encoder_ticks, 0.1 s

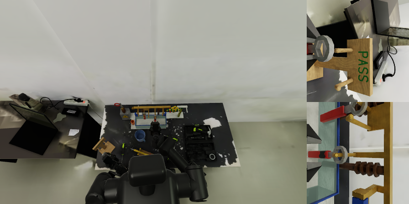R joints -2 -17 37 -116 -37 33 -54, 450 -67 136, 86 -3 -50, -4 -100 0, 31. L joints 49 20 -13 -135 29 -1 71, 213 332 127, 55 67 -50, 77 -64 0, 19. Camera 44 -28 1300, 46 -3 -89, -6 -100 0
2025,1857,2465,725,1624,2426,1436,31,2607,2276,1904,516,2373,2032,2852,19

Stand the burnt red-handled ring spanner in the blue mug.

2008,1861,2463,757,1625,2416,1452,32,2600,2277,1914,517,2384,2038,2851,0
